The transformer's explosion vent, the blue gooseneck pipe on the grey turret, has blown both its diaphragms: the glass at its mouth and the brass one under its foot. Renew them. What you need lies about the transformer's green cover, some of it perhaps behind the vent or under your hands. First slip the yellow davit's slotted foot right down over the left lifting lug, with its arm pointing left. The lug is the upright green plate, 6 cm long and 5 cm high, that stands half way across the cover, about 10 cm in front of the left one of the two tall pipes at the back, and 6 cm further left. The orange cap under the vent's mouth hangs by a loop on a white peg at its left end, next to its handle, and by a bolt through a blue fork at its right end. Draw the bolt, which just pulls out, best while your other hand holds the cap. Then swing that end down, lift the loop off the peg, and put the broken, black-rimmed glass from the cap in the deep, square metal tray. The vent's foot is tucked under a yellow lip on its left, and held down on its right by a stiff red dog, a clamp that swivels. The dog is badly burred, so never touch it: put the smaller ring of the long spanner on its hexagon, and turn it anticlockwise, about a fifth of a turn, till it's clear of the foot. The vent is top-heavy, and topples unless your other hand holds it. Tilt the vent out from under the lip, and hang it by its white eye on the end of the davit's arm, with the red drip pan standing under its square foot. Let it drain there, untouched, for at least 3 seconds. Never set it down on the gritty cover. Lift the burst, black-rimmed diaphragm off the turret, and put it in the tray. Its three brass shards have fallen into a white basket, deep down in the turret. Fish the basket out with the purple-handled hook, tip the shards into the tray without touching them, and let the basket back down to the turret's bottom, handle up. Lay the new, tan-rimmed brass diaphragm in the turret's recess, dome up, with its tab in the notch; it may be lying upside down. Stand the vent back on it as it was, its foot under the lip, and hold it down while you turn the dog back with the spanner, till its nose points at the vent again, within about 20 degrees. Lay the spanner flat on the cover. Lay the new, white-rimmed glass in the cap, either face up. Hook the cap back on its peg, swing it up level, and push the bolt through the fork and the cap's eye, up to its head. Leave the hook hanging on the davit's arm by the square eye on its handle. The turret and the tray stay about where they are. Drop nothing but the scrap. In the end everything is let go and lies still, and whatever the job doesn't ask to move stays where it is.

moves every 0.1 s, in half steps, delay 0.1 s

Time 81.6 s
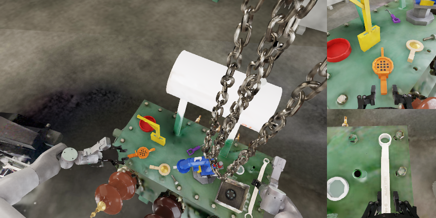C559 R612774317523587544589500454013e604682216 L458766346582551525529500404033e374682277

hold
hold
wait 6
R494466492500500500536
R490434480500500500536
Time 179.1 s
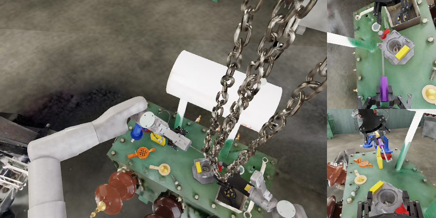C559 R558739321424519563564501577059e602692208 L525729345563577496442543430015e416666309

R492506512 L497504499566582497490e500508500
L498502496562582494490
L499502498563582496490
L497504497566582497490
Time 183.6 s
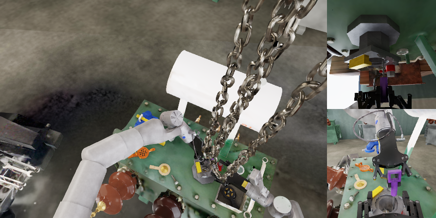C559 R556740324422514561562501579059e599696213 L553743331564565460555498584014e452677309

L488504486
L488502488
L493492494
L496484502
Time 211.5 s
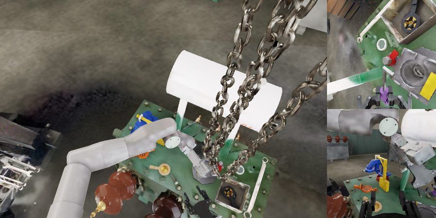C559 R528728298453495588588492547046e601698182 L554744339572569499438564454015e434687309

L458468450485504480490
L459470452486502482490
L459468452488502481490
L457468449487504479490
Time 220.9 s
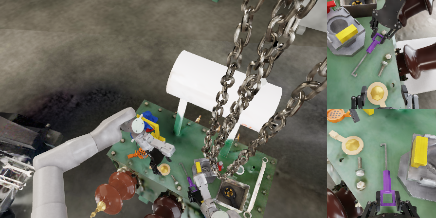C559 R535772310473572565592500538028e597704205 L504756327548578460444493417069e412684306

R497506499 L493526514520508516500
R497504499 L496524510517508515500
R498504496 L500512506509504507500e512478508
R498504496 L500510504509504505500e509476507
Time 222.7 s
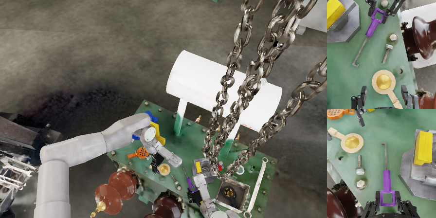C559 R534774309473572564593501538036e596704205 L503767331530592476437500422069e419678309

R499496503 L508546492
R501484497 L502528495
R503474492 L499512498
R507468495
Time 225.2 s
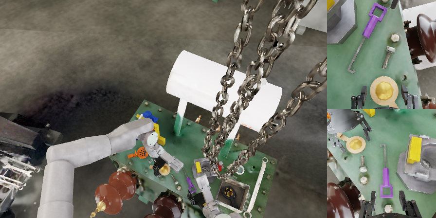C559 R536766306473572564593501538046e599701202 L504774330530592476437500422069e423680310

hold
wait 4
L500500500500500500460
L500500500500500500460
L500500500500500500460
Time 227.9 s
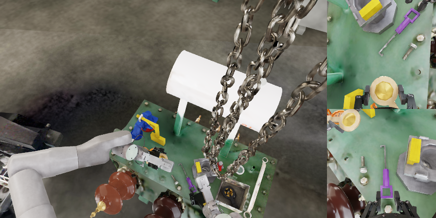C559 R535766306473572564593501538026e599701202 L500758337553583517469537413056e396676300

L496500495459434485490
R477484507506508498500 L498502501462440486490
R452470515509514496500 L498502501469450487490e493534488
R426464514511512500500 L496504502469452489490e495534487
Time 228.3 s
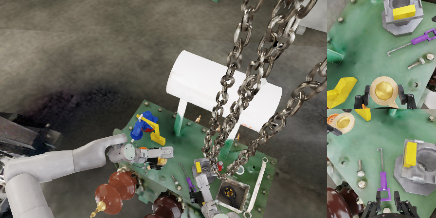C559 R534763308478571567594497533026e598703203 L500757337554582520511517402056e393680298

R449480508507506501500 L498504501480470493490
R451480507507508501500 L498504501480472493490
R450472514509514496500 L500502500472458490490
R424464514511512500500 L497502503469452489490
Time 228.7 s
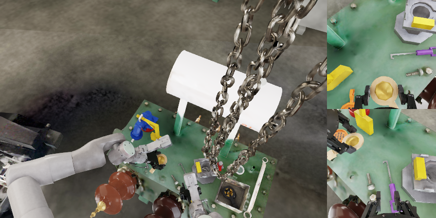C559 R525757312486566574597493524026e591709208 L500757337554582520538497408056e393684296

R447478507507508501500 L498502501482472492490
R449482508508506499500 L499502503482472492490
R446478516513510495500 L498502501472458490490
R425474518516510496500 L497502503470452491490
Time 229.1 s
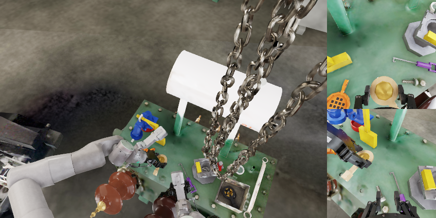C559 R515751315494560580598489515026e582716214 L500757337554582520561478424056e392687295

R447486509510506498500 L499502503482472494490
R454494508511500495500e456524508 L492488512499482498490e495510493
R460496514516500491500e457524505 L485476517505478502490e492506492
R453502507514498492500 L488474512505480502490
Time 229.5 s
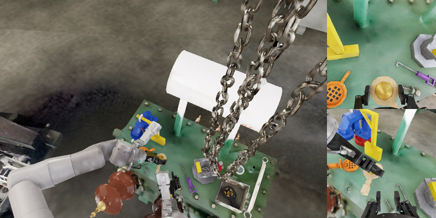C559 R506746319500550586598484510026e572722218 L498755338552582524575470441056e392689294

R464502506510500494500 L491480510503486503490
R473504507510498494500 L489484511503486503490
R476506505510496494500 L492480512505486502490
R482508503508496492500e482512492 L495482509504490500490
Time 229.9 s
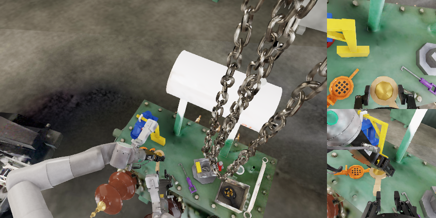C559 R499746320501542591597479509026e566724220 L496752340546583532582474450056e391689293

R486504504506498493500e480514489 L495484509504492500490
R487510501503500497500 L493488509503492501490
R488508503505498496500 L495488509503492501490
R486506502505496496500 L495488509503492501490
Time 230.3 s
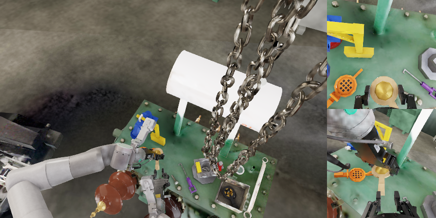C559 R497746322502537593596474508026e563725220 L495749342543582537586476454056e391688294

R488506503507496495500 L498488505503492501490
R492502501e488508492 L500490504
R496506500e489508489 L501494502
R498508496 L499498503
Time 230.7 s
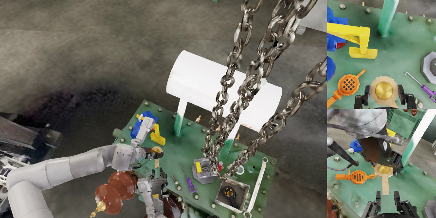C559 R495746322501533594595472509026e563726220 L494748343541582540588477458056e392688294

R499506498 L501498502
hold
hold
hold
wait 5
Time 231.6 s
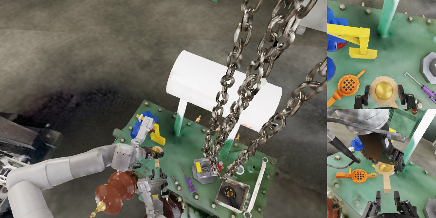C559 R495747322501534594595472509026e562726219 L494747343541582540588477458056e392688294

R500504511
R500506522498500501500
R502504525
R502500521
R501502517498500501500
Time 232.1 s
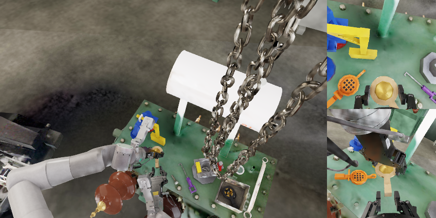C559 R495748325501535594595472510026e561726221 L494747343541582540588477458056e392688294

R501502517
R501500517
R502502514
R500500511
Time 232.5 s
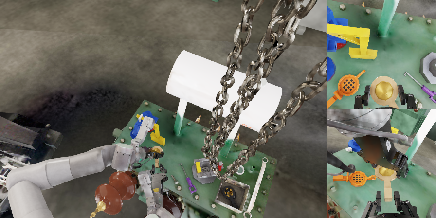C559 R495749328501536593595472510026e560725222 L494747343541582540588477458056e392688294

R500498506
R500496504
R501498502
hold
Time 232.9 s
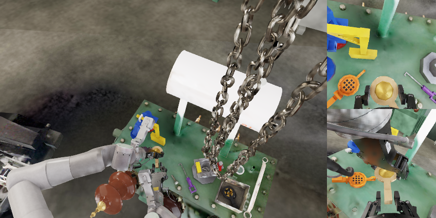C559 R495749329501536593595472510026e560725223 L494747343541582540588477458056e392688294

hold
R501498502500500500473
R501498502500500500473
R500498500499500498485
R500500500499500498487
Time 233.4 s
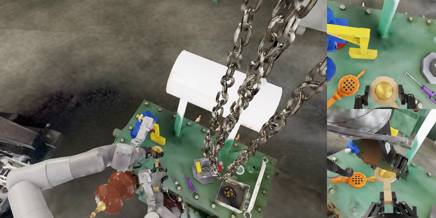C559 R495749329501536593595472510014e560725223 L494747343541582540588477458056e392688294

R500500500500500500487
R500500500500500500487
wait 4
L498500501500500500514
L500500500500500500514
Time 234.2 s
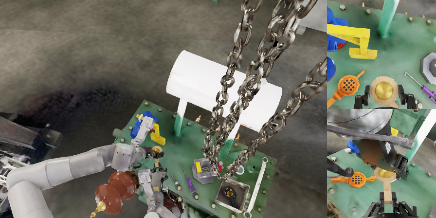C559 R495749329501536593595472510014e560725223 L494747343541582540588477458056e392688294

L500500500500500500512
hold
hold
hold
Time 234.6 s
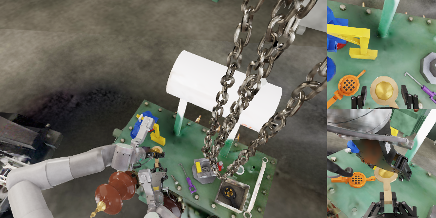C559 R495749329501536593595472510014e560725223 L494747343541582540588477458069e391688294

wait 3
L483476496502500499500
L466452492506500500500
L463446494509500501500
R527498493500500504490 L464468517513500501500
R557496487499498509490 L459486543522498502500
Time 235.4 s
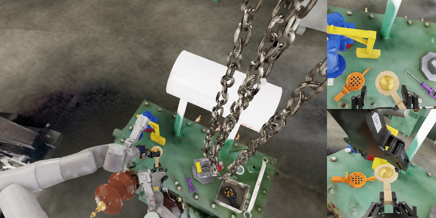C559 R495749329501536593596472510014e561725222 L489739343541580544588479457069e386684290

R578496485500500511490 L456496551522498502500
R580498484501500508490 L456500546520500502500
R577498483499500509490 L454500551522498502500
R579500480499500509490 L455502549522496502500
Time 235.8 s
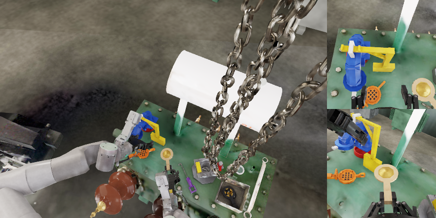C559 R508748326497536593597479511014e573722215 L481736354541571558588487454069e381681286

R579496482499500509490 L455504547521496504500
R579500480499500509490 L455502549520498502500
R577496483502500510490 L454500551522498502500
R548500486 L468506528512498502500
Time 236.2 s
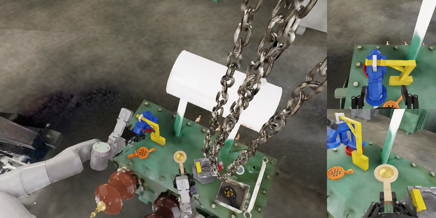C559 R523748323493535593598487512014e584717207 L473734365539559570589496454069e378679283

R549500488500500504490 L488512503
R557498485499498509490 L498506496
R579498482499500509490 L499504498
R577498481499500509490 L499504498
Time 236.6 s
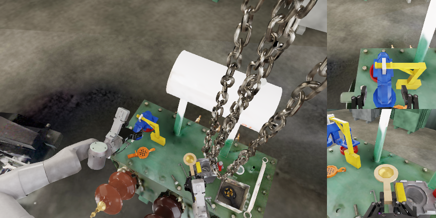C559 R534747320490535593599492513014e591712199 L470735367539557572589498454069e377678282

R571498484499500507490 L499504498
R559498486500500504490 L499504498
R547498489500500504490 L499504498
R529500492 L499504498
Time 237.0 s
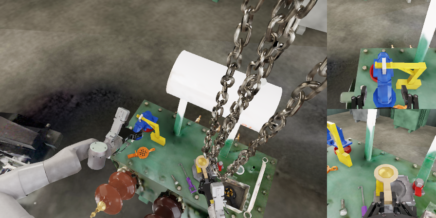C559 R546747317488535593599498514014e597705192 L470735367539557572589498454069e377678282

R522508495 L499504498
R513516495501500502490
R511520495
R507518497
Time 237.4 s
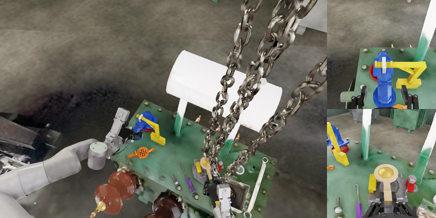C559 R550748316487534593599499514014e598704190 L470735367539558572589498454069e377678282

R505516496
R503514497499498503490
R503514497
R507512497
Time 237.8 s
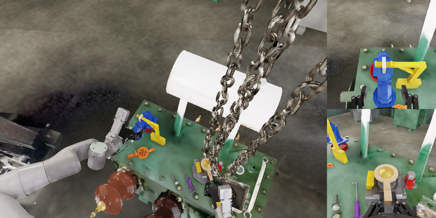C559 R551751316487534593599500514014e598704189 L470736367539558572589498454069e377678282

R505510496
R501508497
R499504498
hold
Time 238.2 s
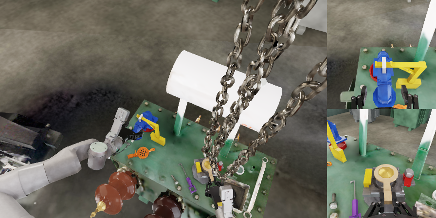C559 R553753316487535593599500514014e598704189 L470736367539558572589498454069e377678282

R497500497
R497500497
R497502497
R497502499
hold
hold
R496500500
R496500500
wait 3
R497510497
R496518495
R498520494500502500490
R498518496
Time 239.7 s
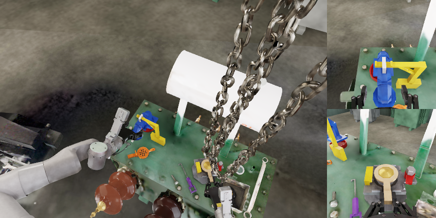C559 R552754315487535593599500514014e598705189 L470736367539558572589498454069e377678282

R497518499
R500514500
R500512500
R500514500
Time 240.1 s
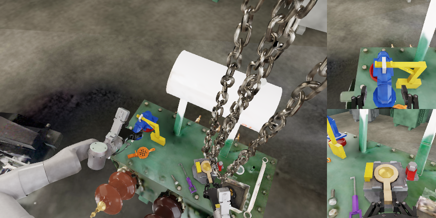C559 R552757315487535593599500514014e597706189 L470736367539558572589498454069e377678282

R499512498
R499506498
hold
hold
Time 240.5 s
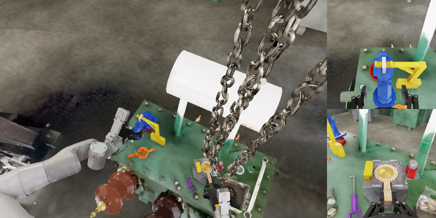C559 R552759315487534593599500514014e596706190 L470736367539558572589498454069e377678282

hold
R500502500499500498522 L500500500500500500483
R500502500499500498522 L500500500500500500483
R500500500500500500519 L500500500500500500488
R503498501500500500505
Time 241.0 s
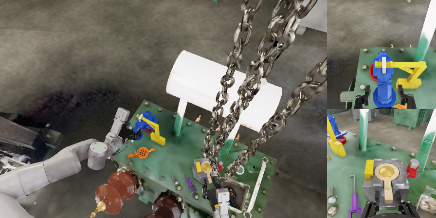C559 R551759315487535593599500514033e596706189 L470736367539558572589498454054e377678282

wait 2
R503498501
R503498501
hold
R515476483500502500500
R527456465498506501500
R529454464497506499500
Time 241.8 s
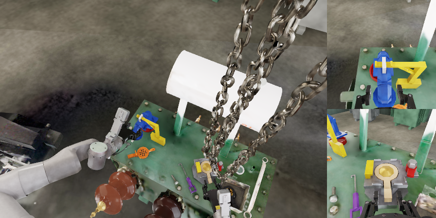C559 R553757313488535593599500513035e597704188 L470736367539558572589498454052e377678282

R541462483494512500500
R558462500490518502500
R560460510494518500500
R567474509494520500500
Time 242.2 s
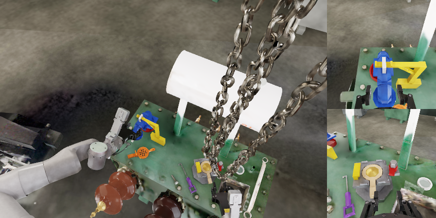C559 R562750309496541591600502503035e601698183 L470736367539558572589498454052e377678282

R571494505489522500500
R566498503489520500500
R567502505490520502500
R573508504490524502500
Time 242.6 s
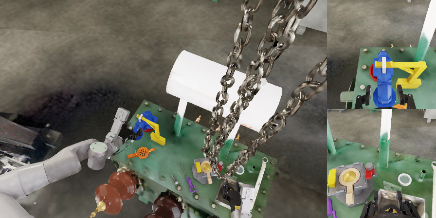C559 R574749310508548587599503489035e602696183 L470736367539558572589498454052e377678282

R569508504491522499500
R561512507491520499500
R567516511490520502500
R570516512490520502500
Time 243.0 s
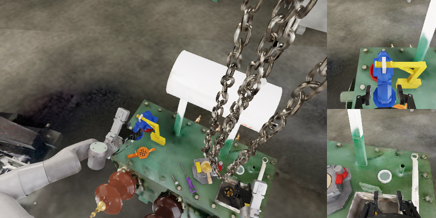C559 R588753310521556580596502473035e602697185 L470736367539558572589498454052e377678282

R569516519492520501500
R563522526492518501500
R556522526494516500500
R538510519498510501500
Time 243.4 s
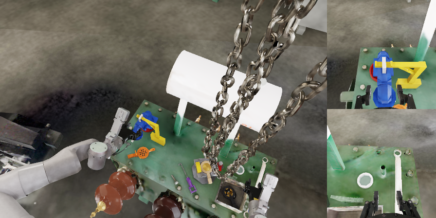C559 R601759313530562573592501461035e601699190 L470736367539558572589498454052e377678282

R527510519498506501500
R526514522
R523512523498504501500
R520510516
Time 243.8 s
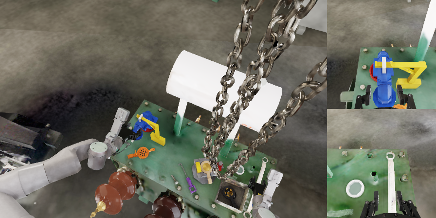C559 R608762317533563570590501457035e600701194 L470736367539558572589498454052e377678282

R512508514500504500500
R511508511
R509504511
R510502509500502500500
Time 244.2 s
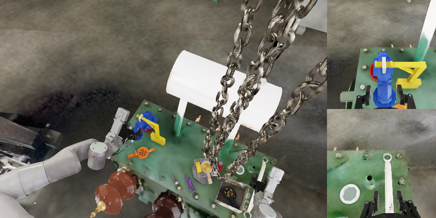C559 R610764319534564569589500455035e599702197 L470736367539558572589498454052e377678282

R510502509
R508504510
R508504508
R502502506
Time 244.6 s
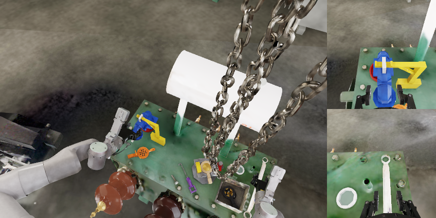C559 R612765320535564568589501454035e598703199 L470736367539558572589498454052e377678282

hold
hold
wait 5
R504510505 L507510512
R506518508 L513520521
